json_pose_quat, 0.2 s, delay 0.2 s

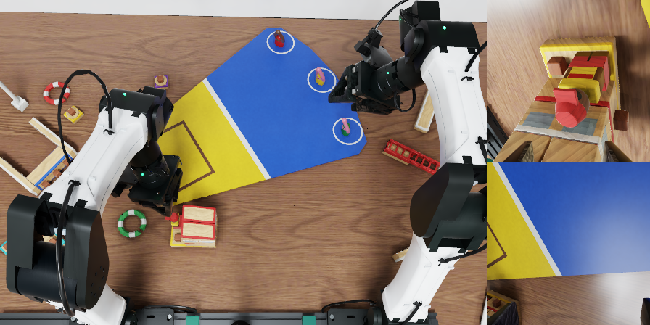R 416 -179 182, 9 51 -85, -1 -86 -52, 61. L 222 161 113, -36 -19 -91, 92 -22 -32, 33. Camera 15 40 893, 36 -3 -93, 0 -100 3
{"right": {"position": [0.416, -0.179, 0.182], "rotation": [0.267, -0.963, 0.018, -0.041], "gripper": 0.061}, "left": {"position": [0.222, 0.161, 0.113], "rotation": [0.043, -0.755, -0.622, 0.204], "gripper": 0.033}}

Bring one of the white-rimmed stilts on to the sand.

{"right": {"position": [0.459, -0.319, 0.127], "rotation": [0.094, -0.986, 0.139, -0.023], "gripper": 0.060}, "left": {"position": [0.228, 0.166, 0.119], "rotation": [0.040, -0.759, -0.620, 0.195], "gripper": 0.034}}
